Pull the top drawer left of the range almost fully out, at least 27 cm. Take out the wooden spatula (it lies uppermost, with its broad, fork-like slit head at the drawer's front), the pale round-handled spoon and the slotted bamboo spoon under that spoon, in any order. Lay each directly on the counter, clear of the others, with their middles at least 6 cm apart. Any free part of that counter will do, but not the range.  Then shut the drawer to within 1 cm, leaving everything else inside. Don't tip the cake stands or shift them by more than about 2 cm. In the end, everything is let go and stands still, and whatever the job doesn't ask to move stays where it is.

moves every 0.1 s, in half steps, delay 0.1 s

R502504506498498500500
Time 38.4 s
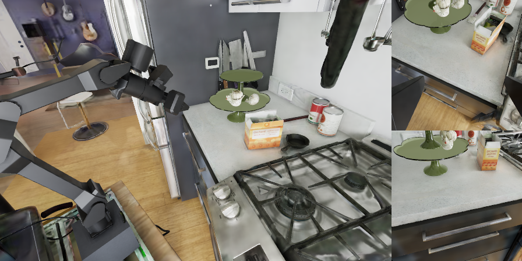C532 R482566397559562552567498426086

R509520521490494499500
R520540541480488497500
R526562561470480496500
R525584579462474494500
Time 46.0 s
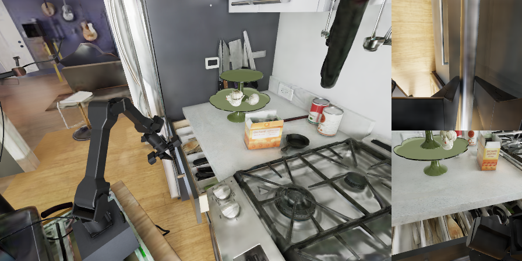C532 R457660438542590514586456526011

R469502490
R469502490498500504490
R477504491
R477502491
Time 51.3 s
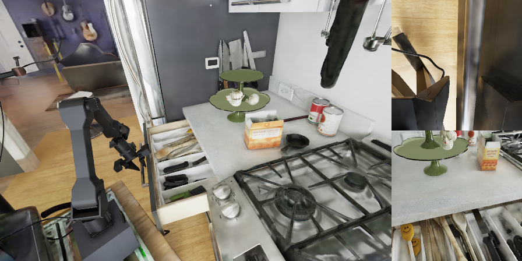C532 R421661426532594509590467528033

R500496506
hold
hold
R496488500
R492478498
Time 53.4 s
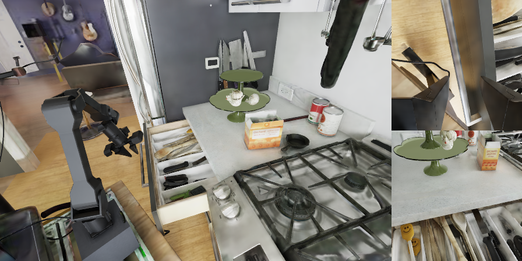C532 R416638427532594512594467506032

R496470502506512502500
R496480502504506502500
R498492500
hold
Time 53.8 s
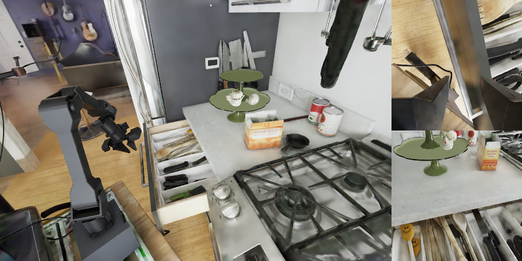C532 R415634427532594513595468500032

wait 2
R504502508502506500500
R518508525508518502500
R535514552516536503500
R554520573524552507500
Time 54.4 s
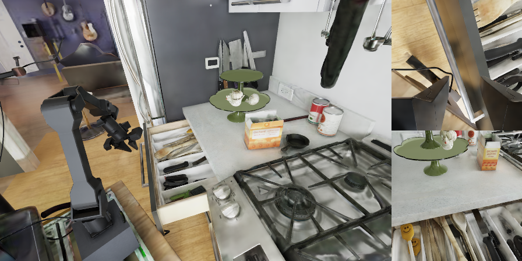C532 R419636432533593514594469487032

R573524586530562506500
R591532589535568508500
R601536586537572508500
R611540578535572508500
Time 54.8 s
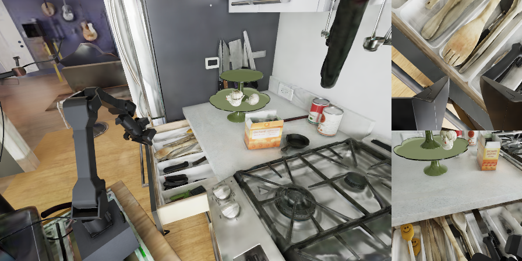C532 R436642449536591519578482440032

R608540566532566506500
R599536550530558504500
R576530534524544505500
R547518519514526503500
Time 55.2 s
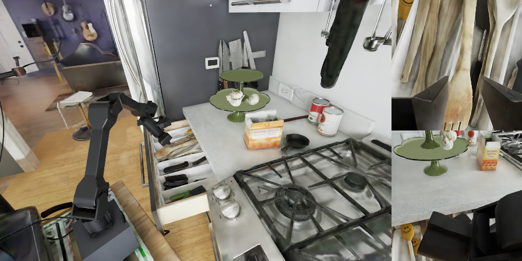C532 R455650459541589521547499412032

R518508507504510502500
hold
hold
hold
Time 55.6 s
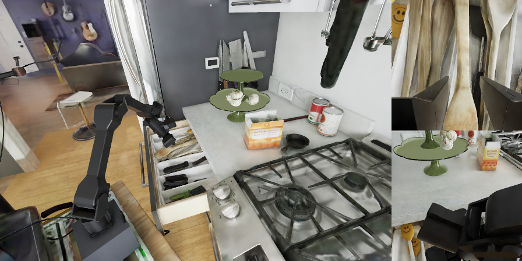C532 R458651460542589521544501410032

hold
R500510500
R502516502
R502520500
R502516498
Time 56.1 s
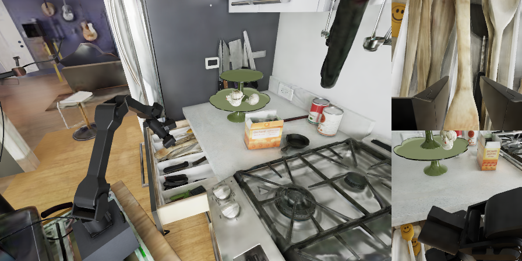C532 R458653460541589521544501410032

R502516498
R502516500
R500514500500502502500
R502512498
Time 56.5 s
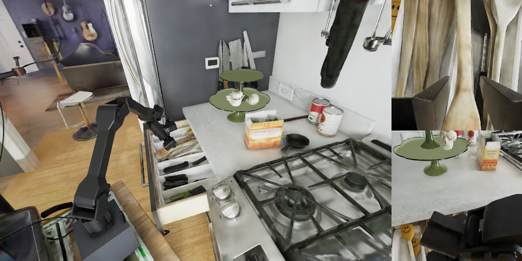C532 R458656460541589521544501410032

R502510498
R502510500
R502506498
R502506500
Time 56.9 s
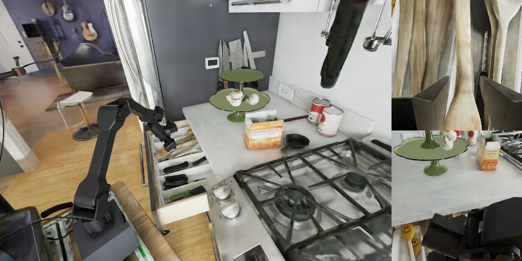C532 R458658460541589521543502410032

R500508500
R502510500
R500510498
R500510498
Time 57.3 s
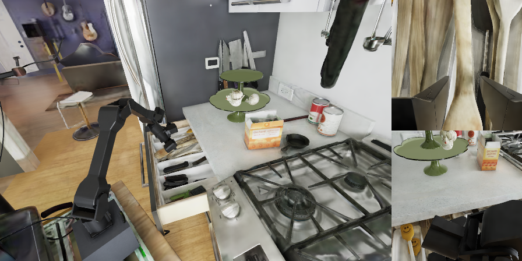C532 R458659460541589521543502410032

R502510498
R502512500
R502510500
R502506500
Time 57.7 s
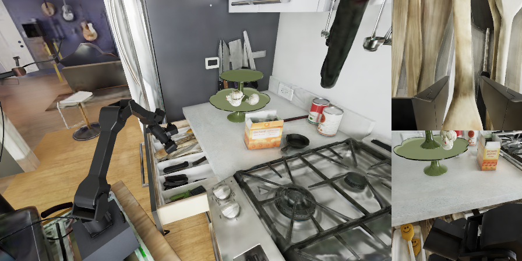C532 R459661460541589521543502410032

hold
hold
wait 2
R500500500500500500467
R498500500498500500467
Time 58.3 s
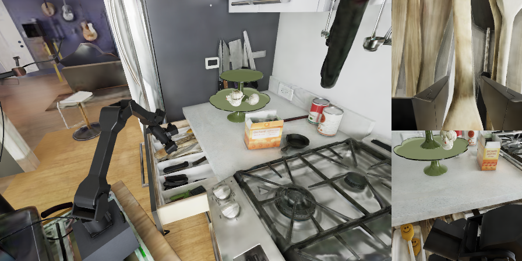C532 R459661460541589521543502410019

R500500500500500500481
R500500498500500500483
R500500498500500500483
R500502498498500500483
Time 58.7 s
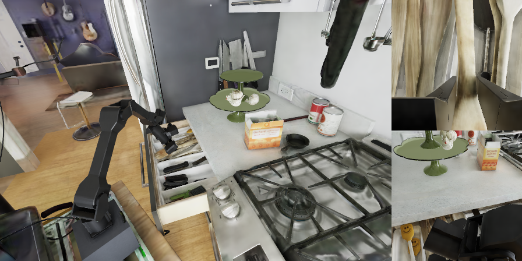C532 R459661460541589521543501410017

R500490498498500502490
R498476500498500506490
R498468502498500506490
R500476502
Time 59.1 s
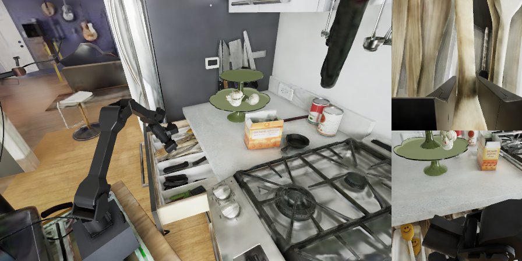C532 R458658460538590519543501410017

R500478500496500506490
R500474498495500510490
R498468500495500512490
R498470498495500512490
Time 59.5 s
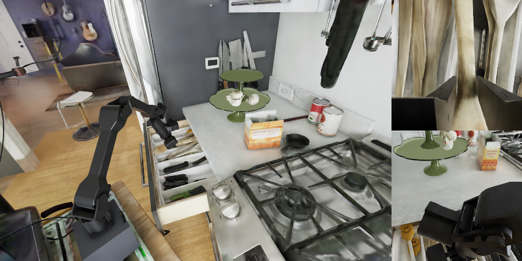C532 R458653460533593516542501409017

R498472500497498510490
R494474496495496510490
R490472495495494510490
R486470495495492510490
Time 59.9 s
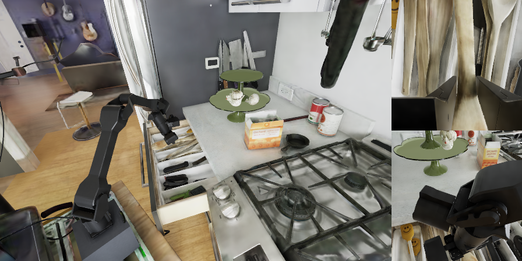C532 R457648459525596513544500410017

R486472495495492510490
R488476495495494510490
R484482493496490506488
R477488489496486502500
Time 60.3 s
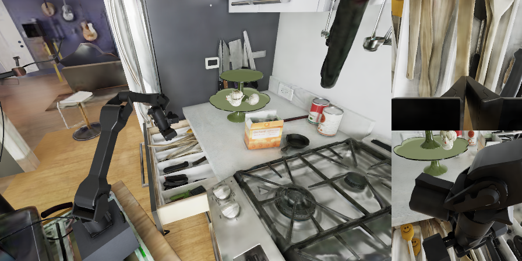C532 R455644458518598510549500413000

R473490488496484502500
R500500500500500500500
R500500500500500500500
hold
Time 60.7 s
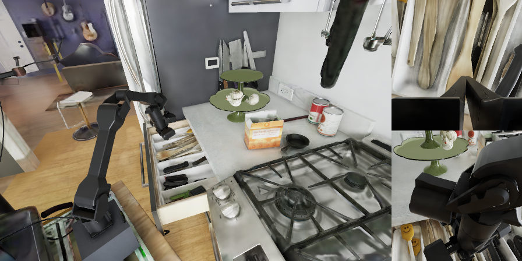C532 R453643457517598510552499415000

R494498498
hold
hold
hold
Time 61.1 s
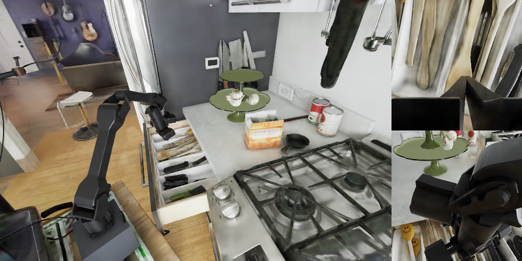C532 R451643457517598510554499416000

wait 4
R506510502504504494526
R514516505507508490526
R516520505507512488520
R512516503505510490500
R510514503505508490500
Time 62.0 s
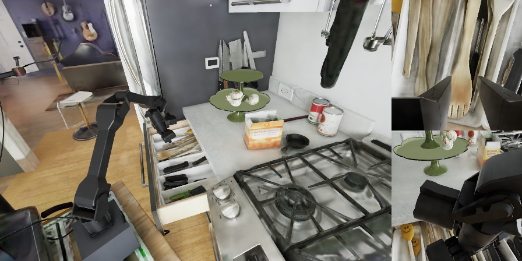C532 R454646457525596513549499413026

R510516503506506492500
R512514503506508492500
R510512501506506492500
R508510502504506494500
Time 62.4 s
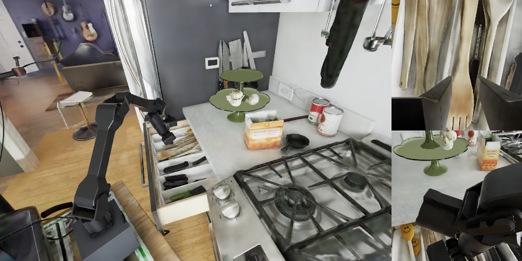C532 R456649458531594515544500410026

R506510502504504494500
R506506502504504496500
R506510500502504496500
R506508502502504496500
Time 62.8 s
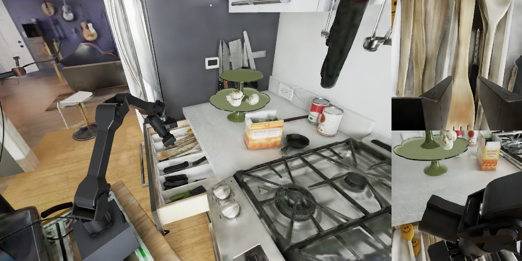C532 R457650458535592516542500409026

R506510502502504496500
R506508502504504496500
R504508500502504496500
R504510500502504496500
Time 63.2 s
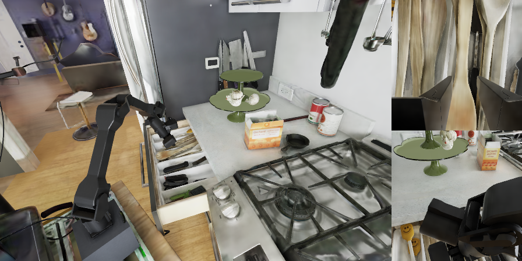C532 R459652458538591517540500408026

R506508502504504494500
R506508502504504494500
R506508502502504496500
R506508502502504496500
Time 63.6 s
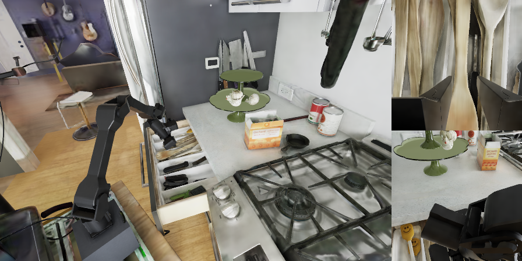C532 R460653458542589518537501407026

R504506502
hold
hold
hold
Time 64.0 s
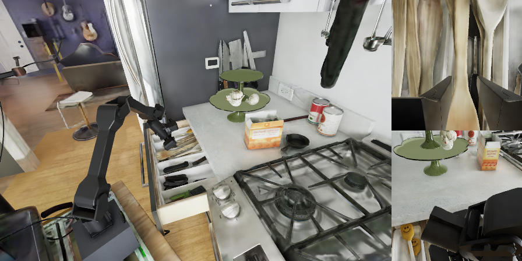C532 R460654458543588518536501407026

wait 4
R502506502
R504514502502498498500
R504516504
R506516502502498498500
R504514500
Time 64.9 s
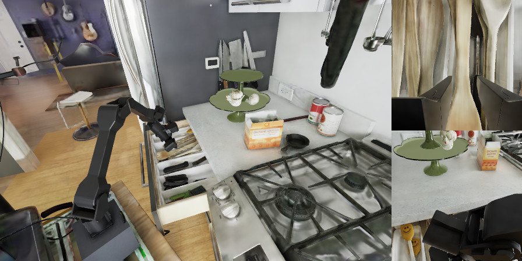C532 R461657459544588519537502407026

R502512500500498498500
R502512500
R502512502500498498500
R502510502
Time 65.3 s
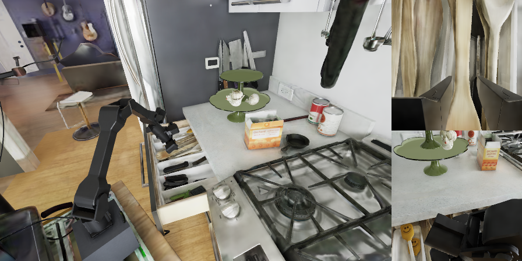C532 R461659459545587520538502407026

R502508500
R500508500
R500510500
R500510500
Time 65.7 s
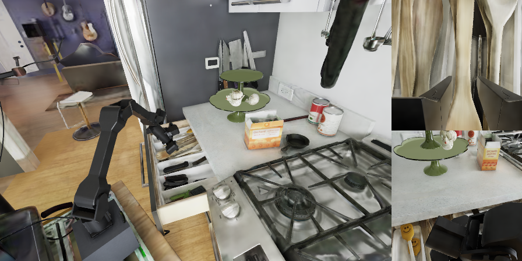C532 R461661459545587520538502408026

R500512500
R502510500
R502508500
R500510500
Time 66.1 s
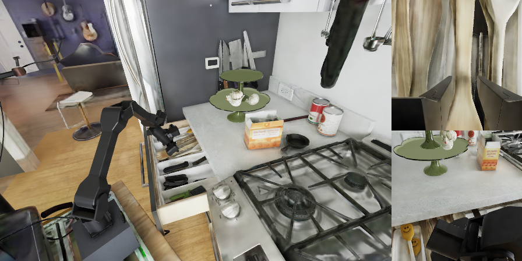C532 R462662459545587520538502408026

R500508500
R500504500
hold
hold
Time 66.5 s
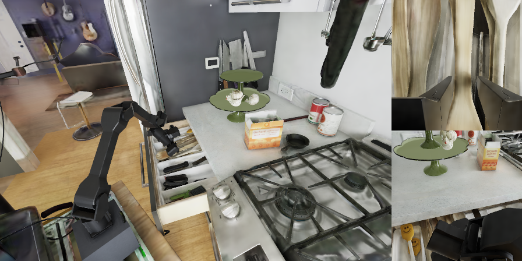C532 R462664459545587520538501408026

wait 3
R500506500500500498500
R500508500
R502510498500500496500
R502510498
R502510498
